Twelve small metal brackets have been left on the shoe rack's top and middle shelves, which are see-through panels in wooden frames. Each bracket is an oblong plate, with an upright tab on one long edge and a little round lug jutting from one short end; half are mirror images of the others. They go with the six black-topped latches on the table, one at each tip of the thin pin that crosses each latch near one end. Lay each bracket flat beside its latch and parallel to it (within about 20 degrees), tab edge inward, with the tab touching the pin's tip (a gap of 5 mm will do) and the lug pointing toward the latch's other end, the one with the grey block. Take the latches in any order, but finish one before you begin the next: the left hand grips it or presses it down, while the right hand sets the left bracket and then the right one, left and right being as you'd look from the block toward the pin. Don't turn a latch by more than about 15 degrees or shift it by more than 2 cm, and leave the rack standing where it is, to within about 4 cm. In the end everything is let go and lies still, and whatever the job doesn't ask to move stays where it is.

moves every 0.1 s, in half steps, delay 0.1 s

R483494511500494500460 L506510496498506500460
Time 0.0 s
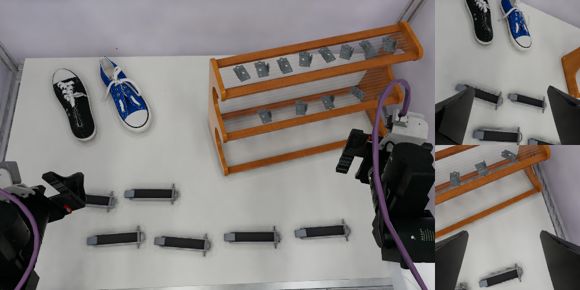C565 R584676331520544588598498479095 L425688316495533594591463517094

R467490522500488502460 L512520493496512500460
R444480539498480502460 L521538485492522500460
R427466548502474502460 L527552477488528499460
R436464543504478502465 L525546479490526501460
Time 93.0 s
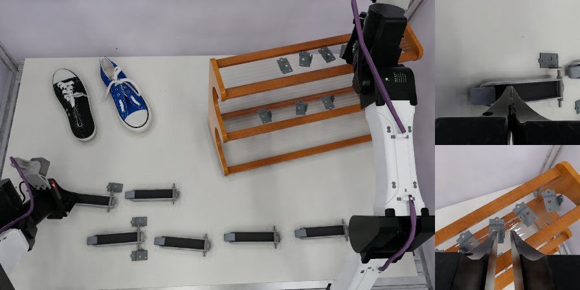C565 R584666392526542587596500471018 L416745325536557574590457490000

R502514508506502500500 L503518486490498499500
R502514504 L503518486490498499500
R502506502 L503518486490498499500
R502502500 L503518486490498499500
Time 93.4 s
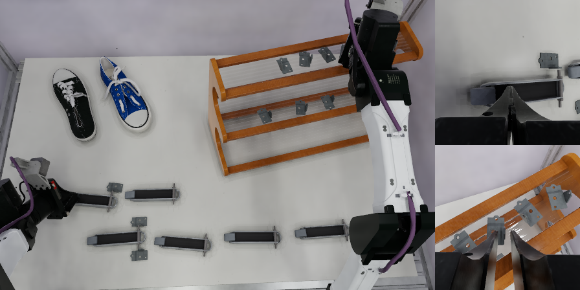C565 R584671392527543586596499471018 L416745325536557574590457490000

R502502500506500500500 L503518486490498499500
R502502500 L503518486490498499500
R500502500504500500500 L503518486490498499500
R500504500 L503518486490498499500
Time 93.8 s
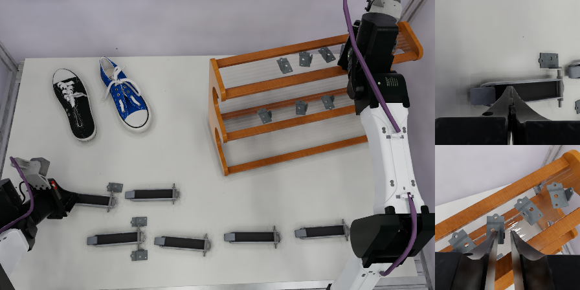C565 R584672392527543586596500471018 L416745325536557574590457490000

L503518486490498499500
L503518486490498499500
L503518486490498499500
L503518486490498499500
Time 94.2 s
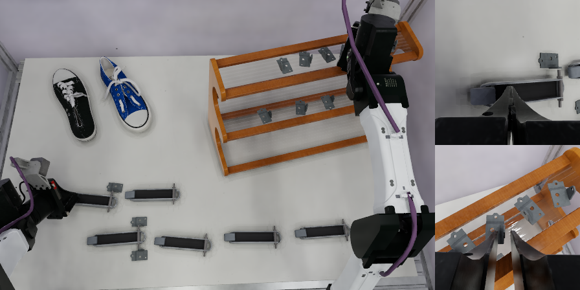C565 R584673392527543586596500471018 L416745325536557574590457490000

L503518486490498499500
L503518486490498499500
L503518488490498499500
L503518486490498499500
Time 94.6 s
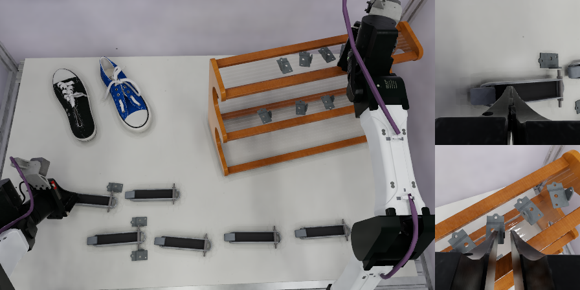C565 R584672392526541587596500471018 L416745325536557574590457490000

R500504500 L503518486490498499500
R500504500 L503518486490498499500
R500504500 L503518486490498499500
L503518486490498499500
L503518486490498499500
R500504500498500500482 L503518486490498499500
R500504500498500500482 L503518486490498499500
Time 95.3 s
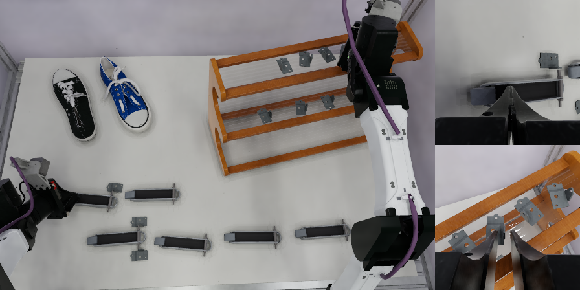C565 R584672392527541587596500471015 L416745325536557574590457490000

R500504500498500500489 L503518486490498499500
L503518486490498499500
L503518486490498499500
L503518486490498499500
R500494498 L503518486490498499500
R500484498 L503518486490498499500
R500468498 L503518486490498499500
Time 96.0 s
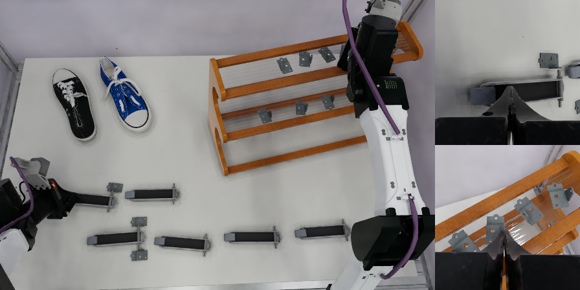C565 R584672392527541587596500471002 L416745325536557574590457490000

R500454500 L503518486490498499500
R496452504 L503518486490498499500
R492464502494500500499 L503518486490498499500
R492484500488500499499 L503518486490498499500
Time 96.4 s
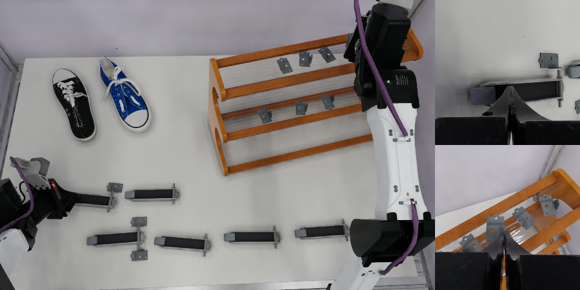C565 R584661391526537589596502471002 L416745325536557574590457490000

R496500498486500501499 L503518486490498499500
R496518496486500501499 L503518486490498499500
R496530498486500501499 L503518486490498499500
R496534502488500499499 L503518486490498499500
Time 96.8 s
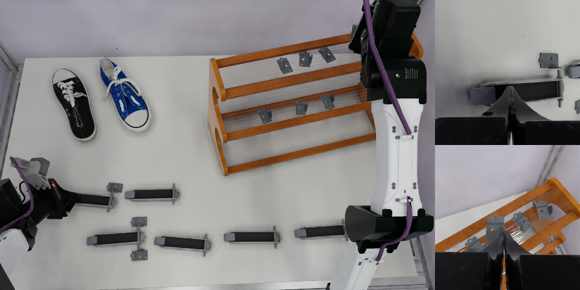C565 R584655391527538589596502471002 L416745325536557574590457490000

R496526506492500500499 L503518486490498499500
R496520508 L503518486490498499500
R495520510 L503518486490498499500
R497518510 L503518486490498499500
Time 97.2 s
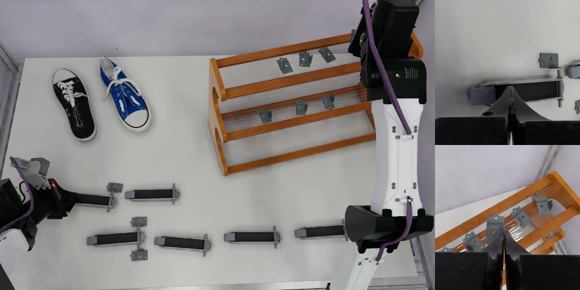C565 R584657390527541587596501471002 L416745325536557574590457490000

R498514508 L503518486490498499500
R496508506 L503518486490498499500
L503518486490498499500
R496492498 L503518486490498499500
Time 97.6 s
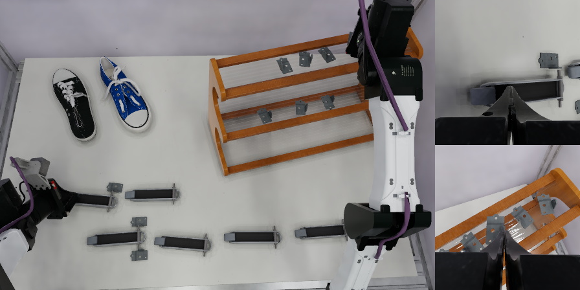C565 R584660391527543586595500470002 L416745325536557574590457490000

R496492498 L503518486490498499500
R498492498 L503518488490498499500
R498492498 L503518486490498499500
R500492498 L503518486490498499500
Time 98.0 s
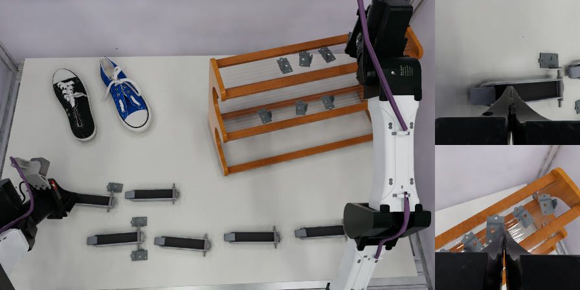C565 R584660391527543586596500470002 L416745325536557574590457490000

R500492498 L503518486490498499500
R500492498 L503518486490498499500
R500492498 L503518486490498499500
R483490489502492500499 L503518486490498499500
R465488480500486500499 L503518486490498499500
R442488463498478500499 L503518488490498499500
R425482448500470502499 L503518486490498499500
R433480448500472500499 L503518486490498499500
R431478448502470500499 L503518486490498499500
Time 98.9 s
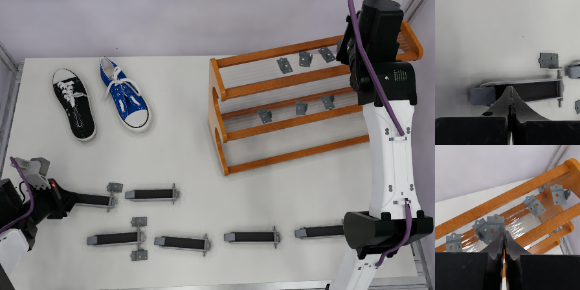C565 R576661386521546586597500477002 L416745325536557574590457490000

R431480450504470500499 L503518486490498499500
R423498446498468500499 L503518486490498499500
R438502459498472498499 L503518486490498499500
R438498459500472498499 L503518488490498499500
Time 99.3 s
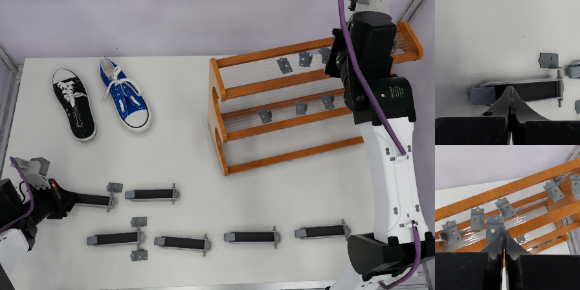C565 R566659378510546588599501489002 L416745325536557574590457490000

R436502454500470498499 L503518486490498499500
R427510446500468498499 L503518486490498499500
R438502457502472500499 L503518486490498499500
R436500456504472500499 L503518486490498499500
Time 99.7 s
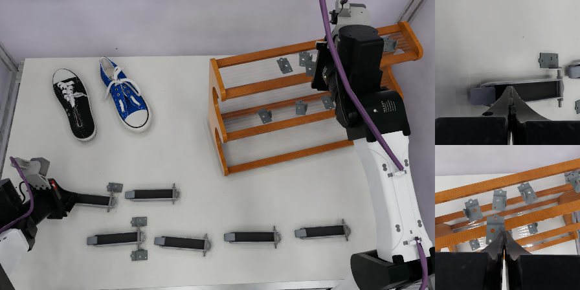C565 R557660371499548588600500500002 L416745325536557574590457490000

R436502458504470500499 L503518486490498499500
R423516452502466498499 L503518486490498499500
R434512462500470498499 L503518486490498499500
R434512464502470500499 L503518486490498499500
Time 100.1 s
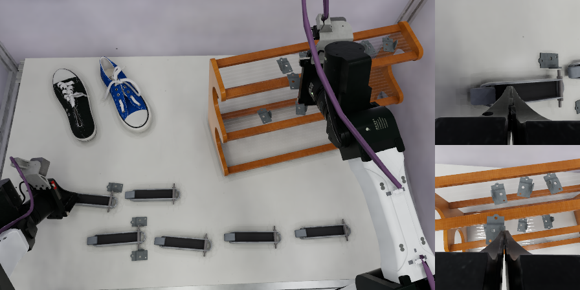C565 R547661363489547587599501513002 L416745325536557574590457490000

R434516466504470500499 L503518486490498499500
R422528458502466500499 L503518488490498499500
R434520464502470500499 L503518486490498499500
R432514468504470500499 L503518486490498499500
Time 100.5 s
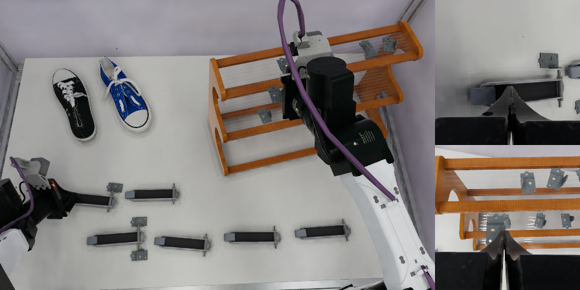C565 R537665357478548585597501525002 L416745325536557574590457490000

R432518470506470500499 L503518486490498499500
R420530464504468500499 L503518486490498499500
R434526470504472500499 L503518486490498499500
R433522474504472502499 L503518486490498499500
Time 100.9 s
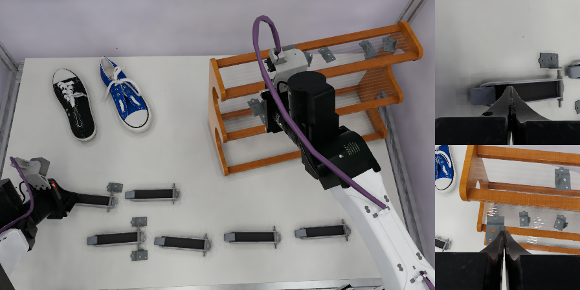C565 R527668352467548581593501536002 L416745325536557574590457490000

R431524474506470502499 L503518488490498499500
R420530468506466502499 L503518486490498499500
R431526472506470502499 L503518486490498499500
R431526474506472502499 L503518486490498499500
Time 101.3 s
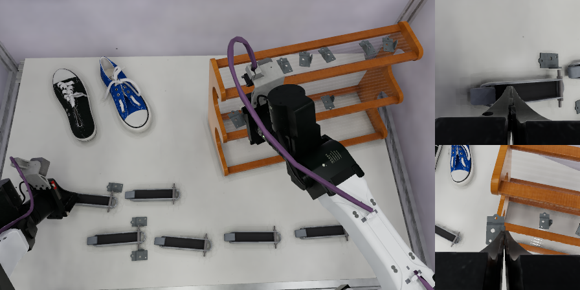C565 R517673347458548577588502547002 L416745325536557574590457490000

R431526476506472502499 L503518486490498499500
R420534470506468502499 L503518486490498499500
R433530474504472502499 L503518486490498499500
R433534476504472502499 L503518486490498499500
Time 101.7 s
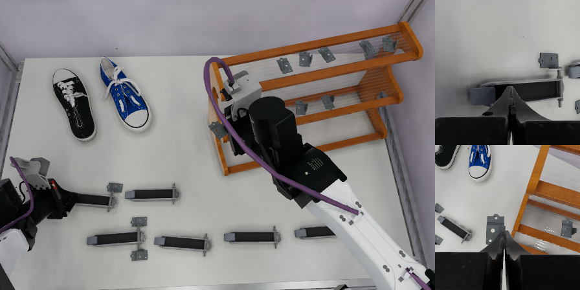C565 R507677343449547572582502557002 L416745325536557574590457490000

R431540478504472502499 L503518488490498499500
R417552473504468500499 L503518486490498499500
R429552478502470500499 L503518486490498499500
R427556480502470498499 L503518486490498499500
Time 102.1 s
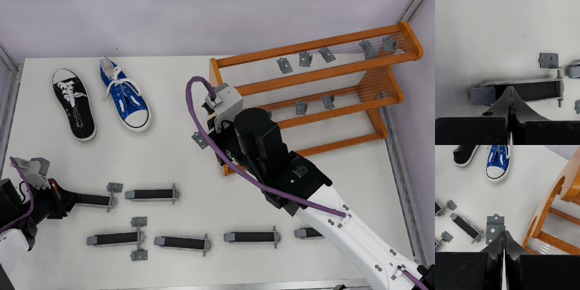C565 R498680339440544567576503565002 L416745325536557574590457490000

R429560480502470500499 L503518488490498499500
R417564473504468500499 L503518486490498499500
R431556474502472500499 L503518486490498499500
R431558474502472500499 L503518486490498499500
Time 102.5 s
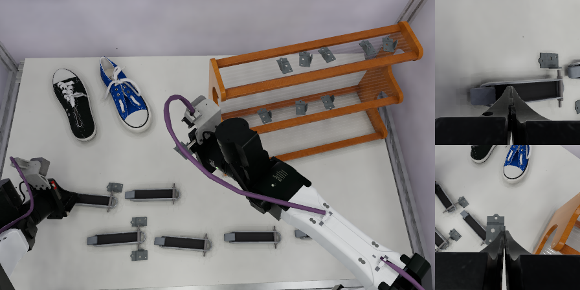C565 R488687335433544560568503573002 L416745325536557574590457490000

R431556476504470500499 L503518486490498499500
R421562472504468500499 L503518486490498499500
R433558474504470500499 L503518488490498499500
R434562470502470500499 L503518486490498499500
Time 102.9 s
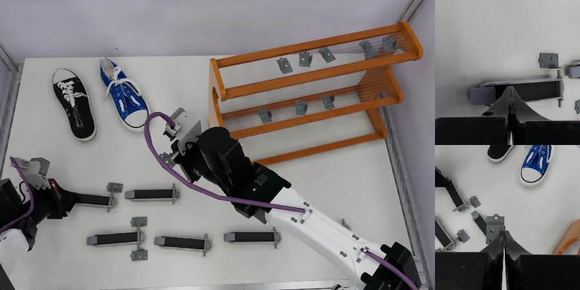C565 R479693332427543553560502580002 L416745325536557574590457490000

R434560468504470500499 L503518486490498499500
R424564466504468502499 L503518486490498499500
R438560469504472500499 L503518486490498499500
R438564467502470500499 L503518486490498499500
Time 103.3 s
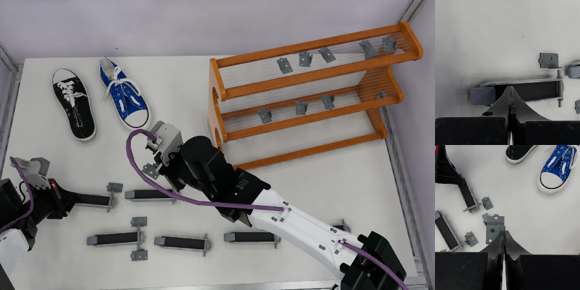C565 R469700328421542545551502586002 L416745325536557574590457490000

R438560467504470500499 L503518486490498499500
R428562462506466502499 L503518486490498499500
R440556465504470500499 L503518486490498499500
R440556465504470502499 L503518486490498499500
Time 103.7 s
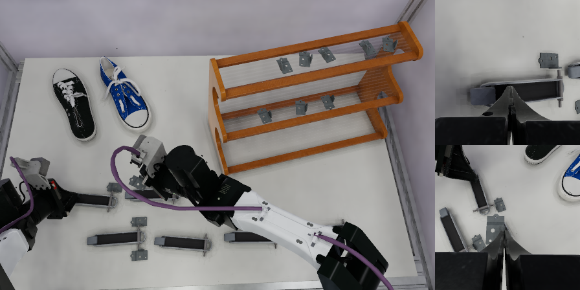C565 R461708324417542537541502591002 L416745325536557574590457490000

R438550465506470504499 L503518486490498499500
R428554462506468504499 L503518486490498499500
R440546465506472504499 L503518486490498499500
R440546465504472504499 L503518486490498499500
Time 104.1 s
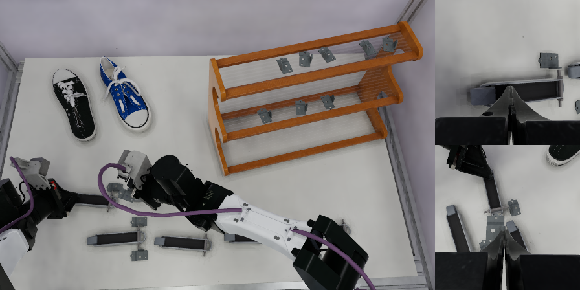C565 R453717319414543528532501595002 L416745325536557574590457490000

R442540467506474506499 L503518486490498499500
R438540469506472508499 L503518486490498499500
R448538469506476506499 L503518486490498499500
R455536472504478504499 L503518486490498499500
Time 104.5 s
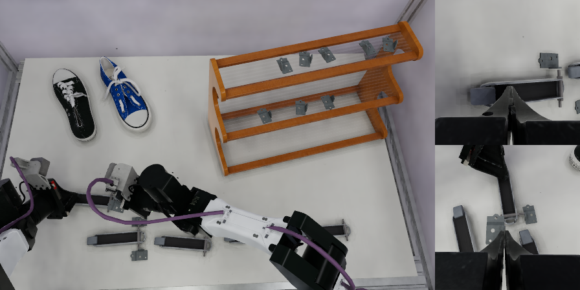C565 R446725315412543520523501597002 L416745325536557574590457490000

R463528478506480504499 L503518486490498499500
R465522482506482506499 L503518486490498499500
R469524480506482506499 L503518488490498499500
R475524481504484504499 L503518486490498499500
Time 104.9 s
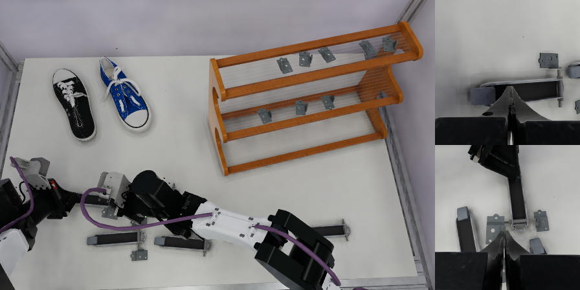C565 R441730312411543516518501598002 L416745325536557574590457490000

R479516483504486504499 L503518486490498499500
R483514487504486504499 L503518486490498499500
R483514489504488504499 L503518486490498499500
R483518489502488504499 L503518486490498499500
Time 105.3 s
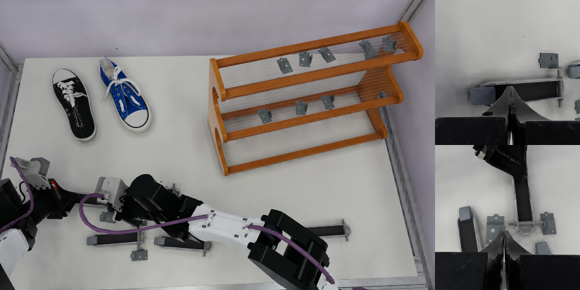C565 R440732311410542514516501599002 L416745325536557574590457490000

R483522487502488502499 L503518486490498499500
R485522487502488502499 L503518486490498499500
R487514487502488502499 L503518486490498499500
R489508489502488504499 L503518486490498499500
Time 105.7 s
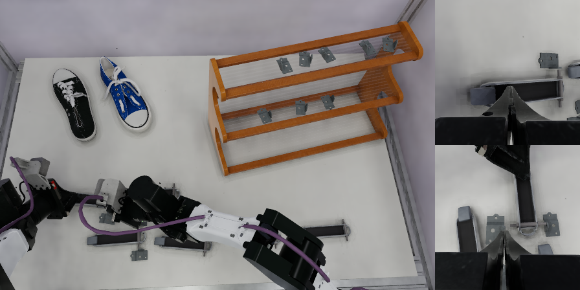C565 R439735310411543513515501599002 L416745325536557574590457490000

R490504491504488504499 L503518488490498499500
R490504491504490504499 L503518486490498499500
R490506491502490502499 L503518486490498499500
R492506492502490502499 L503518486490498499500
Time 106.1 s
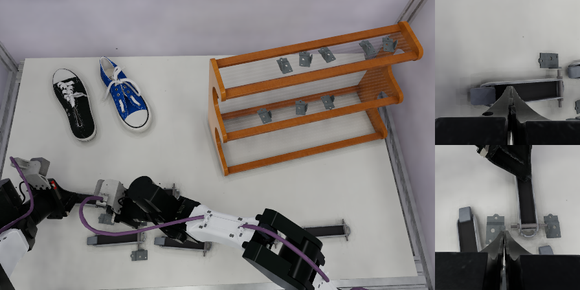C565 R439735310410542513514500599002 L416745325536557574590457490000

R494508494502492502499 L503518486490498499500
R496506494502494502499 L503518488490498499500
L503518486490498499500
L503518486490498499500
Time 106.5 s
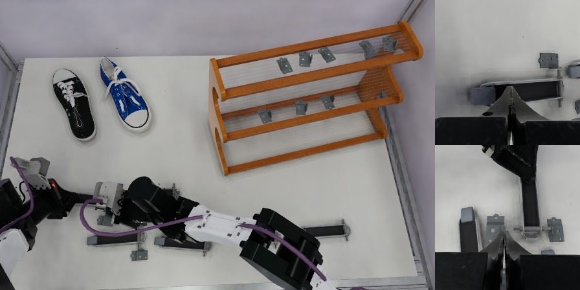C565 R438735309409541510511500599002 L416745325536557574590457490000

L503518486490498499500
L503518486490498499500
R502504500 L503518486490498499500
R502504500 L503518486490498499500
R502504500 L503518488490498499500
R502504500 L503518486490498499500
R502504500 L503518486490498499500
R502504500 L503518486490498499500
R500524500 L503518486490498499500
R498538500500500502499 L503518486490498499500
R498542500 L503518486490498499500
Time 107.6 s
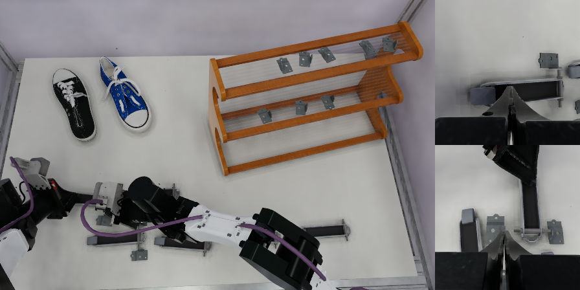C565 R437736309409540509510499600002 L416745325536557574590457490000

R500544498 L503518486490498499500
R502536498 L503518486490498499500
R500520498500500502499 L503518486490498499500
R500512504 L503518486490498499500
